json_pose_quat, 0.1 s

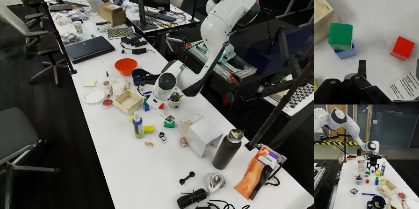R 569 179 114, -13 -51 -85, -96 28 -2, 58. Camera 907 817 848, -32 -61 -73, -88 47 0
{"arm": {"position": [0.569, 0.179, 0.114], "rotation": [0.216, 0.576, -0.770, 0.172], "gripper": 0.058}}

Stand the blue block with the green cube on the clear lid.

{"arm": {"position": [0.594, 0.179, 0.085], "rotation": [0.252, 0.626, -0.702, 0.228]}}
